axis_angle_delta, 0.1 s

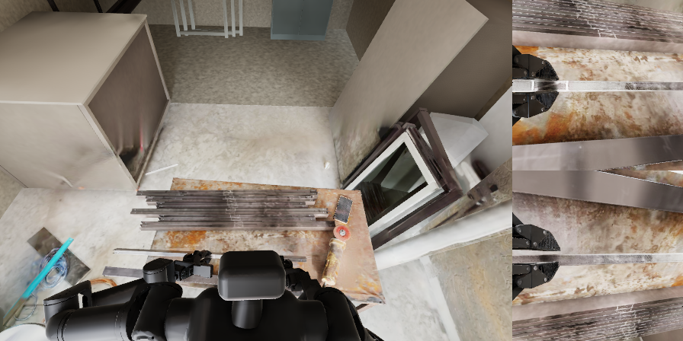R 311 -97 55, 53 33 -78, 83 -1 56, 17. L 312 204 54, 52 -35 -78, -83 0 -56, 17. Camera -85 -14 1231, 62 1 -79, 3 -100 2

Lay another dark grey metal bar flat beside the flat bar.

right position: -3.6 1.9 -0.4; rotation: 0.33 0.70 -0.64 1.3; gripper: 0.4
left position: -2.9 1.6 -0.3; rotation: 0.26 0.55 -0.79 1.7; gripper: 0.4
